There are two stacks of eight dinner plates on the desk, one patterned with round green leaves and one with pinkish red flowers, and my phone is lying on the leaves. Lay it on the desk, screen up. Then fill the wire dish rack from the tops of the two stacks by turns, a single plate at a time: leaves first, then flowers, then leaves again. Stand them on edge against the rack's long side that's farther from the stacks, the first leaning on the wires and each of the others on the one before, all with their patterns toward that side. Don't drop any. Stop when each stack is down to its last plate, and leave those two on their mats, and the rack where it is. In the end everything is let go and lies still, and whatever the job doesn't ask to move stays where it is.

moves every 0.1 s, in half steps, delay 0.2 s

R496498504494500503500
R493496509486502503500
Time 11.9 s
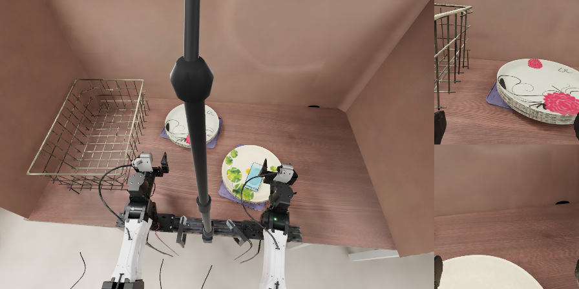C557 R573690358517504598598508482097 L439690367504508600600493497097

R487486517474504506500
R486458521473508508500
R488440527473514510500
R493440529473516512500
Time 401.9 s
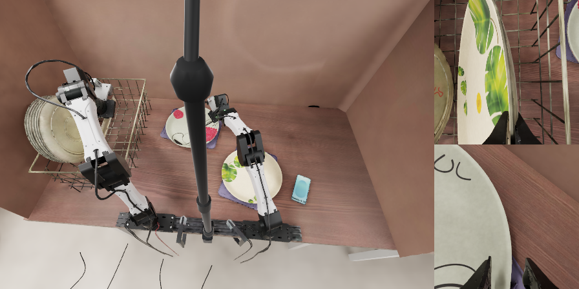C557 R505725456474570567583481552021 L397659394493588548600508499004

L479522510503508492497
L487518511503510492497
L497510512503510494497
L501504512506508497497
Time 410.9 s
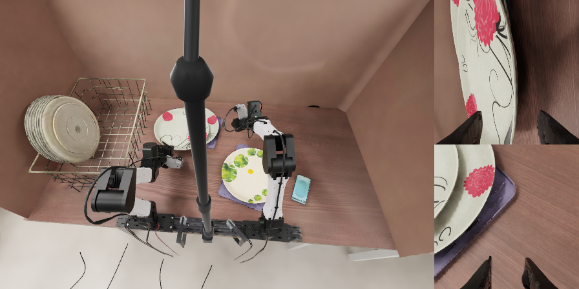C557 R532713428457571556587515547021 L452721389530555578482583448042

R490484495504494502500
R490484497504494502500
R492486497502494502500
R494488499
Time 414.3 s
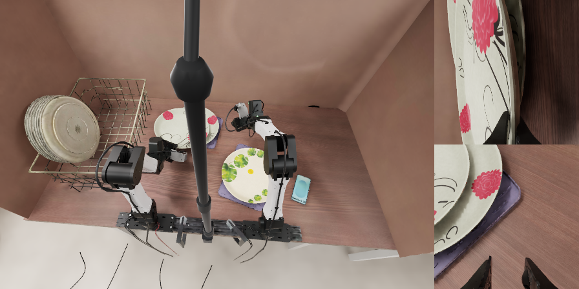C557 R531711427454570555585515551021 L455726400531555578485584447003

L505372514512502503498
L506386526518502502498
L507402535526502502497
L507420535524502502498
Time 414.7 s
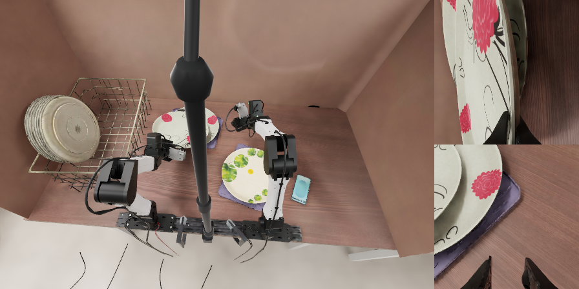C557 R531711427454569555584515551021 L454719396530563572485577439003

L506434528520504502498
L506434528520504502498
L509432529522504502498
L508438525520504502498
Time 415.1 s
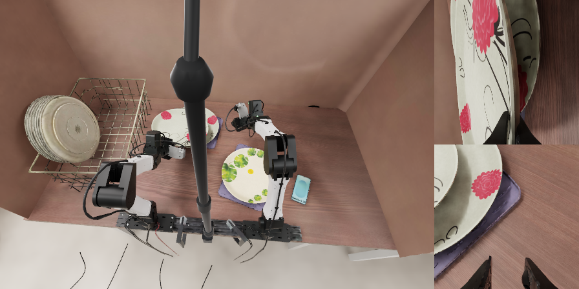C557 R531711427454569555584515551021 L454716397530562573484578440003

L505460516514502501498
L501482508506502501498
hold
hold
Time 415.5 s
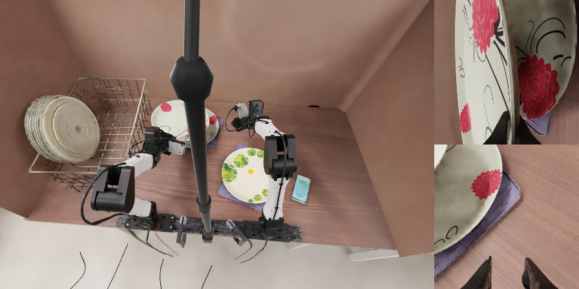C557 R531711427454569555584515551021 L455708400531555578484583447003

hold
hold
hold
L504482498500496498498
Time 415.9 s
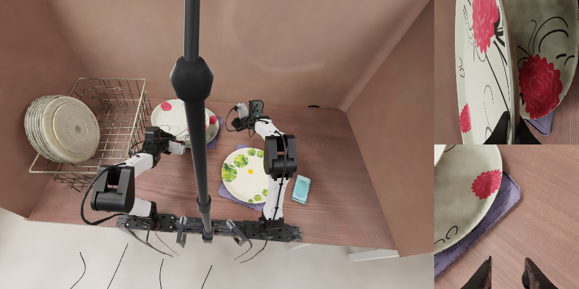C557 R531711427454569555584515551021 L455707401531555578483584448003

L508462497500492498498
L518418496502486496498
L520384500505480493498
L520358502507472493498
L518352502507468491498
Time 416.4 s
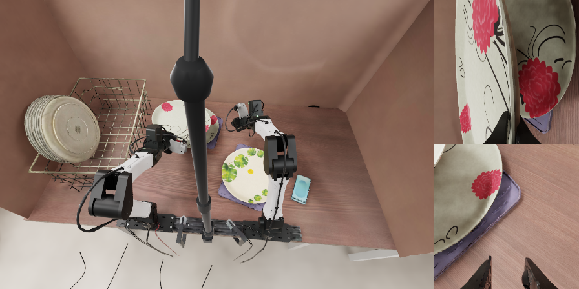C557 R531711427454569555584515551021 L458702398529558576483581444003

L508356501505460491498
L500360500503454490498
L482376500503444490498
L468390501505438488498
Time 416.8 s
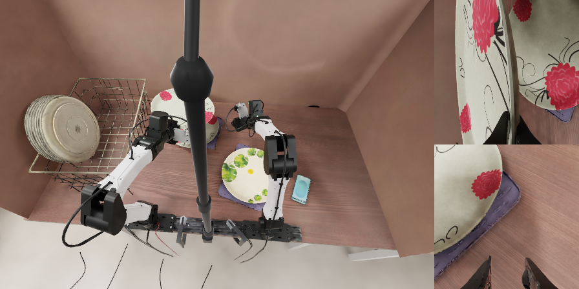C557 R531711427454569555584515551021 L464678397524557579489582443003

L452416502505432488497
L442440503501430488498
L436466506499430490498
L434478506499430490498
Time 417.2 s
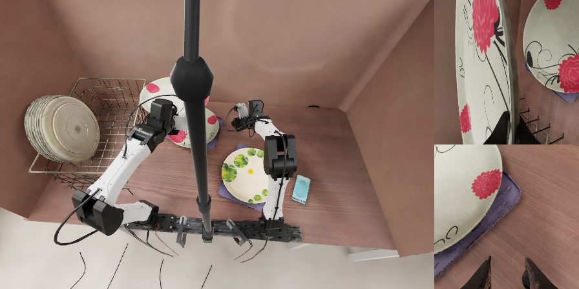C557 R531711427454569555585515551021 L463658394508555583507583444003

L432486504499432492498
L432488502501432492497
L430492502501432492498
L428496502501432492498
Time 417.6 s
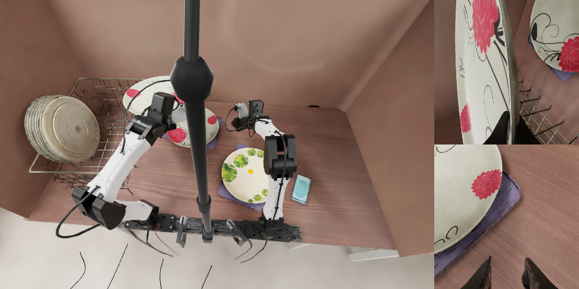C557 R531711427454569555585515551021 L455653393487558580527580446003

L426500503503432494497
L422502503503432494498
L416502502504430496498
L412502502504428496497
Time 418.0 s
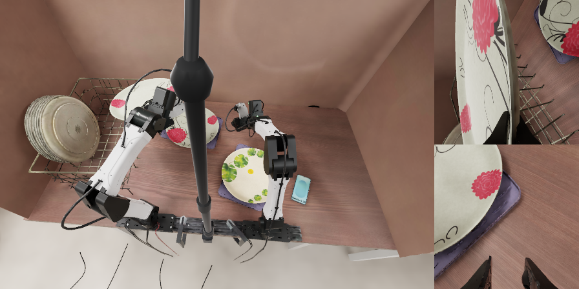C557 R531711427454569555585515551021 L448651391471562573545576454003

L412506502502430496498
L412510502501432494498
L412516504499436490497
L412520506497438488498
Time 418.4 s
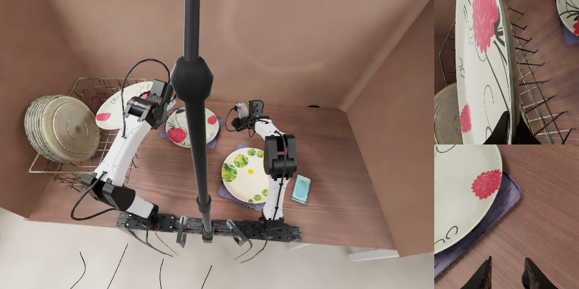C557 R531711427454569555585515551021 L438650390456567560562571467003

L415532510494444482497
L419544511490450477498
L425558513487460469498
L431568514485468463497
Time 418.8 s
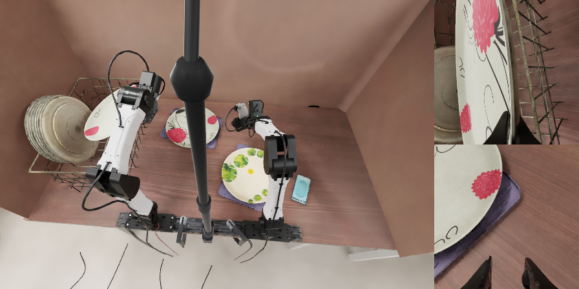C557 R531711427454569555585515551021 L425651390449573545577562486003

L439570516484478461498
L447572517482484461497
L457568516483488465498
L465564513481492470497
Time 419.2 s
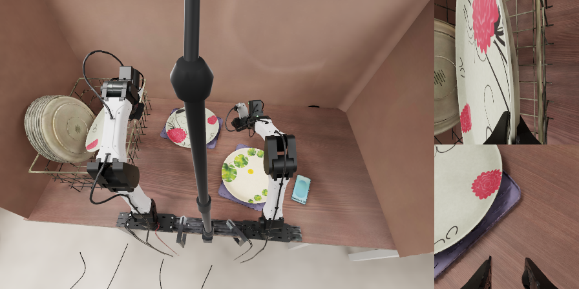C557 R531711427454569555585515551021 L414657392459584535589545498003

L473556508484494475498
L476548506484496481497
L482538502487496489498
L486534499488498495497
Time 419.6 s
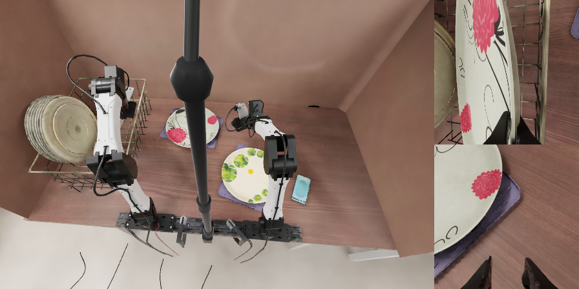C557 R531711427454569555585515551021 L409663394472591531596529501003

L486532497488498499497
L486530497486498501497
L484530497486496501497
L482530498486496501498
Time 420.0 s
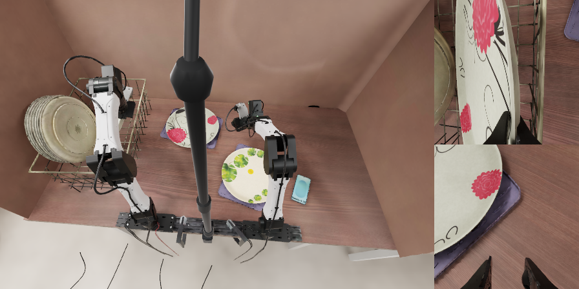C557 R531711427454569555585515551021 L409663395476592531597525501003

L484528497488496501497
L488516497492498503498
L493508495
L495504494
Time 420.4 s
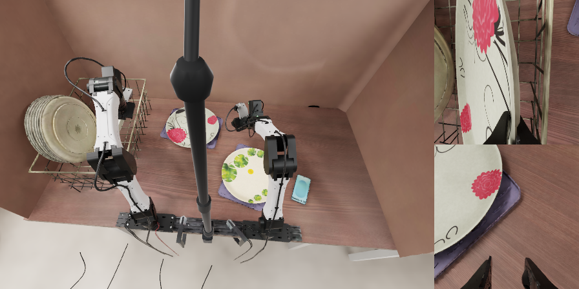C557 R531711427454570555585515551021 L408666395477593527597524501003

L495504494
L498504496
L498504498
L500504498
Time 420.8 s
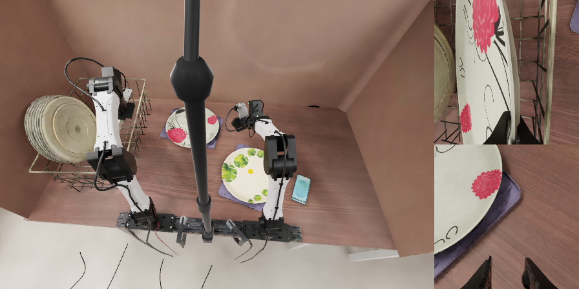C557 R531711427454570555585515551021 L407666395476593526597525501003

L500504498
L500504498
L500504498
L500504500
hold
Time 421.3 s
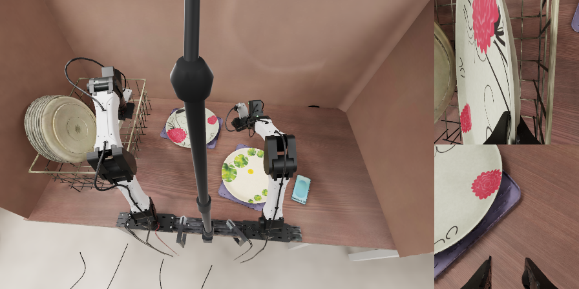C557 R531711427454570555585515551021 L407667394475593526597526501003

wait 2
L490508499500498498497
L478514500500498496497
L470518501501498494497
L472518505503502492497
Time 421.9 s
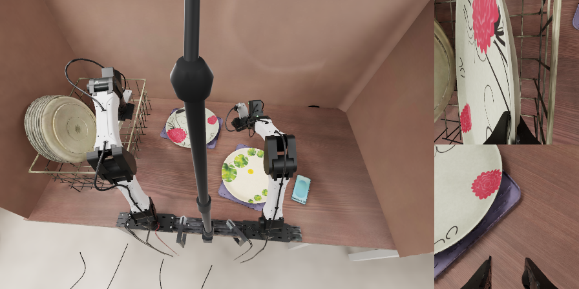C557 R531711427454570555585515551021 L406668394475594524597526501003

L482518506503504490497
L486514505503504492497
L493506507503504494497
L499502508
